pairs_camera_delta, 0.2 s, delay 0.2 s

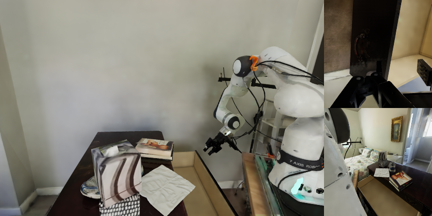R 328 320 1141, -68 73 9, -69 -58 -44, 57. Camera 513, 4 -96 -27

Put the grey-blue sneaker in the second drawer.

position x=-49 y=-73 z=-75 rotation rx=+5.9 ry=-2.0 rz=-5.8 grip=+1
